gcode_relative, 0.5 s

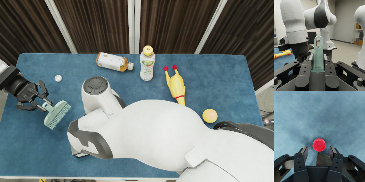R 402 133 38, -11 13 -98, -77 -63 0, 47. L 435 303 187, -54 -84 -3, -84 54 0, 20. Camera 210 -29 873, 38 1 -92, 1 -100 0

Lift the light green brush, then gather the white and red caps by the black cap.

T1 G91 G1 X3.9 Y-3.5 Z-13.7 A0.0 B0.0 C0.0 S47.0
T2 G91 G1 X1.0 Y-1.7 Z-3.6 A11.1 B-6.9 C0.7 S0.1
